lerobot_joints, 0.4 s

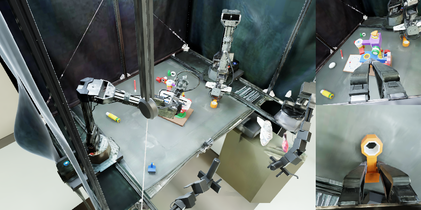R joints 36 -9 60 -3 33 13, -129 -294 20, -4 9 -99, 90 44 0, 19. L joints -43 3 16 73 77 -91, -109 58 269, 61 -71 -35, -79 -55 -26, 0. Camera -682 661 1017, 54 -46 -71, -66 -75 0
{"right_j1.pos": 36.3, "right_j2.pos": -9.4, "right_j3.pos": 59.8, "right_j4.pos": -2.9, "right_j5.pos": 33.3, "right_j6.pos": 13.4, "right_grip.pos": 32, "left_j1.pos": -43.0, "left_j2.pos": 3.5, "left_j3.pos": 16.0, "left_j4.pos": 72.7, "left_j5.pos": 77.3, "left_j6.pos": -91.2, "left_grip.pos": 0}

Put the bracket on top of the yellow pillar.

{"right_j1.pos": 36.2, "right_j2.pos": -11.9, "right_j3.pos": 58.9, "right_j4.pos": -2.7, "right_j5.pos": 37.4, "right_j6.pos": 13.1, "right_grip.pos": 0, "left_j1.pos": -43.0, "left_j2.pos": 3.5, "left_j3.pos": 16.0, "left_j4.pos": 72.7, "left_j5.pos": 77.3, "left_j6.pos": -91.2, "left_grip.pos": 0}
